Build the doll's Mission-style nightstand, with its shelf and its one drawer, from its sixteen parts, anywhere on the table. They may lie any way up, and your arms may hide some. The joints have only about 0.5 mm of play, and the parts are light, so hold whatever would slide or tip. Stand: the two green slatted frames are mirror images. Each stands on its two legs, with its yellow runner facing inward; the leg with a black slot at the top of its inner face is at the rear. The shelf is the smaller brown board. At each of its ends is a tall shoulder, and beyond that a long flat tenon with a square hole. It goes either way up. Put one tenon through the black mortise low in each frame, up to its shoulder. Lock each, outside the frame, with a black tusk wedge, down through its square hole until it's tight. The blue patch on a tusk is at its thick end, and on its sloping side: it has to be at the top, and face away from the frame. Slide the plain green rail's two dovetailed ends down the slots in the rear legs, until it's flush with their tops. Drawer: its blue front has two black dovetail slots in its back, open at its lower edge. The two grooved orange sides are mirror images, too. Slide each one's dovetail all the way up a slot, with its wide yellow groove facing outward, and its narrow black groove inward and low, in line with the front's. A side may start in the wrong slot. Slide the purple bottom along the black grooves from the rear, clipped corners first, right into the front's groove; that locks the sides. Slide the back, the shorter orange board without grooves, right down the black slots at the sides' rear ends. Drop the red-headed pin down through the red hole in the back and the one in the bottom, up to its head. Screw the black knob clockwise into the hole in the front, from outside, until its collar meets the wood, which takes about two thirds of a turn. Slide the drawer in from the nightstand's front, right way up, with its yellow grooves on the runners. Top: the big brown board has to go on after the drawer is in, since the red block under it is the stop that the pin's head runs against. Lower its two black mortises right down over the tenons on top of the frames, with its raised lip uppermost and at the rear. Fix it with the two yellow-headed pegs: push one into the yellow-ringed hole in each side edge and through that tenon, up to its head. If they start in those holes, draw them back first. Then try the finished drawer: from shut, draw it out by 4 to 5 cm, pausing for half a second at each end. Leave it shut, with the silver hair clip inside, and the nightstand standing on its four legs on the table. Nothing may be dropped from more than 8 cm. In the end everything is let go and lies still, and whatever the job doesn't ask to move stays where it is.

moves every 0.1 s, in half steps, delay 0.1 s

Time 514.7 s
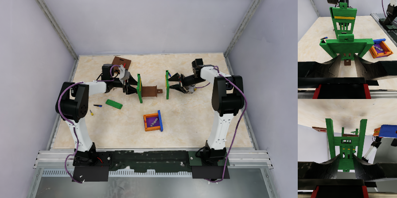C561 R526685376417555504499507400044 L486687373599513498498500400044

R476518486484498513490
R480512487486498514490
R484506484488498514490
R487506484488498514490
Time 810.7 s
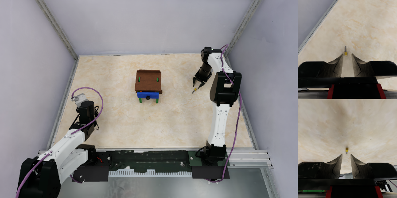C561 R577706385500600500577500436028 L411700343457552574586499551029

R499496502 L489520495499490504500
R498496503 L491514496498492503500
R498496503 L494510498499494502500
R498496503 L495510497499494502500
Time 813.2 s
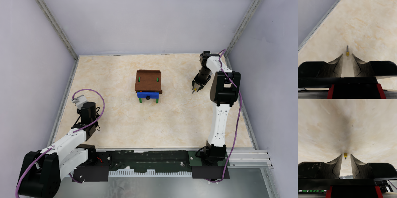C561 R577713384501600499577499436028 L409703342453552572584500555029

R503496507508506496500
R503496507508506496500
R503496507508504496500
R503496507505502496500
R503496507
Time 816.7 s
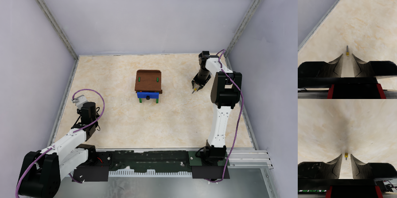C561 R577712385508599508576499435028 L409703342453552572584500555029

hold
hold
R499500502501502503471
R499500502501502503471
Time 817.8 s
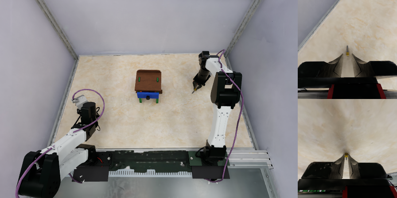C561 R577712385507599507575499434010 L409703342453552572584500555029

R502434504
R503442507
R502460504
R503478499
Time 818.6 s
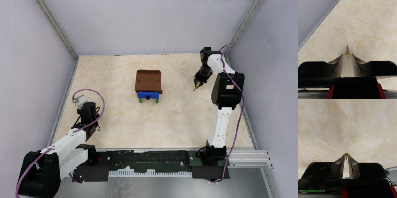C561 R577703384507599508575500434010 L409703342453552572584500555029

R502498504
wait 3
L502512501
L502520501
L501526503
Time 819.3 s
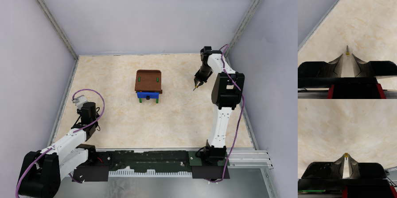C561 R577703385507599508575500434010 L409704341453553571584501554029

L502514508
L503504514507500500500
L503500517510500499500
L503506514510500499500
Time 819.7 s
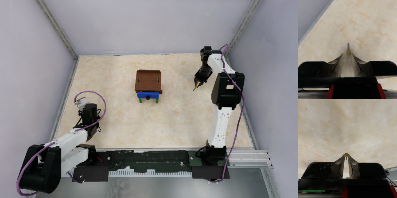C561 R577703385507599508575500434010 L409708341453554570584503554029

L501510513507500500500
L503506514508500498500
L503498517510500499500
L502498511507500500500
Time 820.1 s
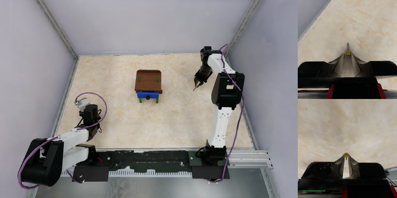C561 R577703385507599508575500434010 L409710341453553571584502555029

L502498508
L501498506
L501498506
L502498504
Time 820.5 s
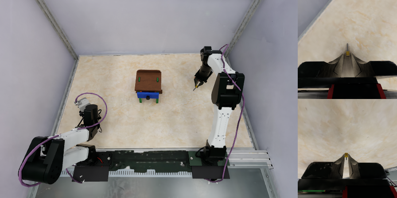C561 R577703385507599508575500434010 L409710342453552571584501555029

L502498504
hold
hold
hold
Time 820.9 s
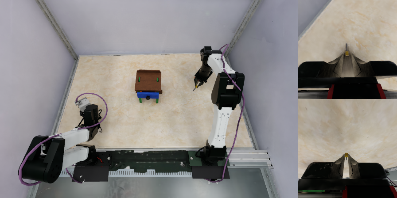C561 R577703385507599508575500434010 L410710342453552572584501554029

hold
L497498501500498500472
L497498501500498500472
L497500501500498500482
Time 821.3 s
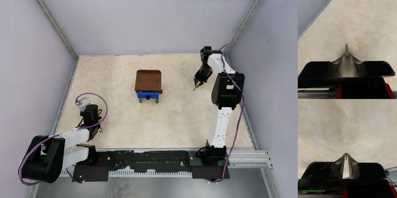C561 R577703385507599508575500434010 L410710342453552572584501554015

L497500501500498500491
L497500501500498500491
L497498501500498500491
L498480499
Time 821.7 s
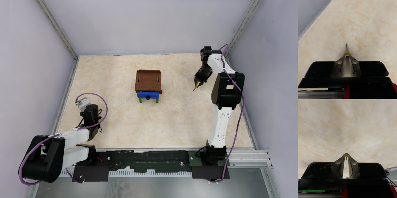C561 R577703385507599508575500434010 L409710342453552572584501554010

L498464499
L498446499
L499434504
L501454503
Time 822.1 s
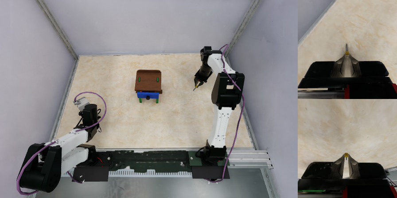C561 R577703385507599508575500434010 L409705342453550573584500554010

L499480497493500500491
L500500493492500502491
L501498496
L502492501
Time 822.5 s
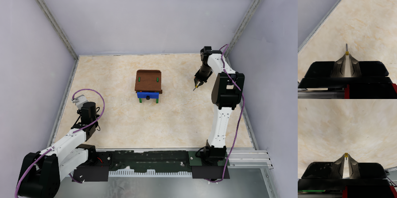C561 R577703385507599508575500434010 L409702342453551572584501555010

L502490504
L503488507
L502488508
L501490506
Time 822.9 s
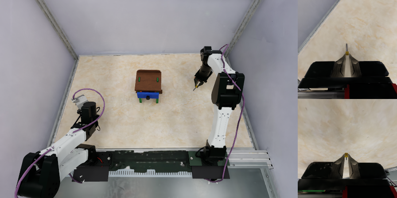C561 R577703385507599508575500434010 L409702342453552571584502554010

L501496503
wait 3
R491478499507504504490 L500468500
R483456496516508508490 L500440500
R476446493524510511491 L512416503501506498491
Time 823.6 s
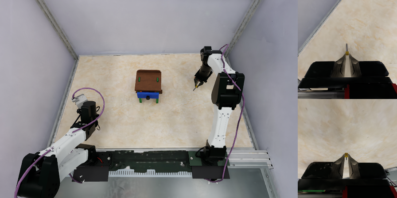C561 R577702385506599510575502434010 L409698343453551572584501555010

R472440488530514516491 L522416500498512499491
R470446494533514515490 L530440491489516502491
R469462499532514517490 L541458489484522502491
R469474503530514516490 L553462492485528504491
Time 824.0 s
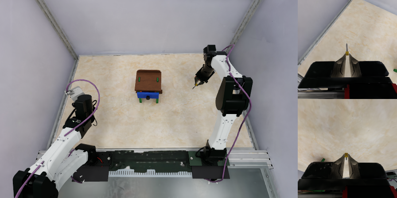C561 R574694382502598522571514431010 L413682346457546577586496550010

R466480504529514517490 L559458498488532504491
R472486505523510513490 L543474497489524502491
R468480508526510515490 L546474500491526503491
R467478507529510514490 L555474503491532503491
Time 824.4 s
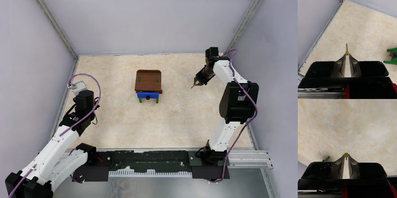C561 R571691381498594533565526429010 L420674347465547581591497541010

R463478502530512516490 L573466510492540504491
R461472500534512518490 L581460516493544503491
R459468507538512518490 L583462517494544506491
R461470508537512517491 L579468515494542506491
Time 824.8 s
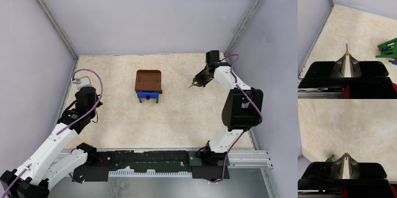C561 R567688379494588546559541430010 L431665349480546586597496525010

R460472509535512519490 L582470514494544506491
R461470512538514518490 L584470515494546506491
R463474512535514519490 L581474516497544505491
R463472509537514520490 L584474518497546505491
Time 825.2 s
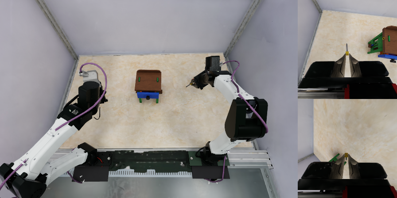C561 R563685378492580559551554433010 L442658352495546589600497507010

R462468510540514520490 L589474519497548505491
R464472510538514518490 L586474519499546504491
R464468510538514518491 L590472520501548503491
R465466513541516518490 L596474519502550504491
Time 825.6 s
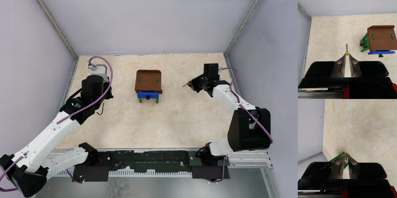C561 R558682377489571569544566439010 L452654354508546588600498492010

R472468513538516516490 L590474520503546502491
R472468510539518517490 L596472521504550501491
R473464511541520518490 L600470524507550500491
R477466509539520517490 L593470524507548500491
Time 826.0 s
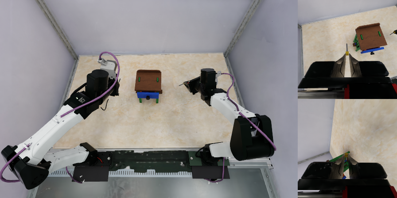C561 R553680376487560579535577447010 L462650357523548585597499474010

R476464508541520518490 L600472524508550498491
R476458510543522519490 L603472523508552498491
R480462508539520517490 L596476521508548498491
R477460506541520518490 L604478521509550497491
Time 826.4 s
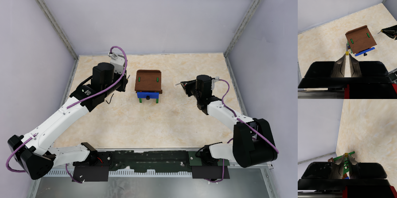C561 R547678374489546588526587458010 L476647361540547579589500455010

R477456506544522520490 L606482521509552497491
R481458504541522518490 L598484520509550497491
R474458502543524522491 L603490523511550495491
R473460501547526524491 L604498521512552496491
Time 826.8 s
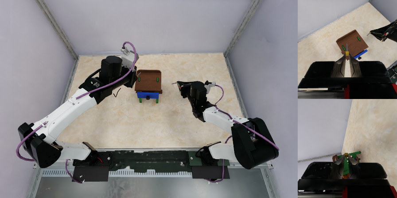C561 R542673374492530595517594472010 L487647364553547571580500440010

R480474501535522519491 L585496516511542495491
R482480498534522518491 L576512512511538495491
R490470501534522518491 L561520510511530495491
R485472497534520518491 L557522512512528493491
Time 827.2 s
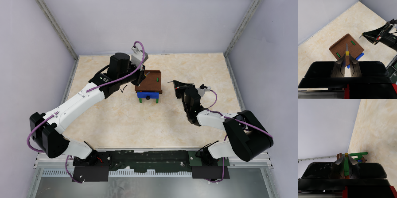C561 R537672374496517598510598483010 L496649367561547564572500431010

R480484494526518515491 L548530508509524494491
R484486494523516516491 L535534505507520497491
R486486496520514513491 L526534498504516498491
R489490495517512511491 L521534497503514499491
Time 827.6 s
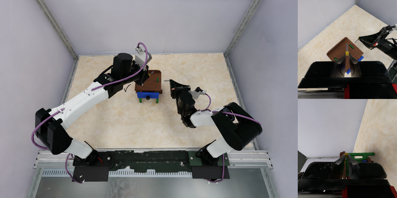C561 R532670374500507600505600493010 L500651369565543562569501428010

R495492497513510509491 L519532496503514499491
R499490497510508507491 L519536496503514499491
R503492499507508504491 L519540496500514500491
R503496499505506503490 L521544495500514500491
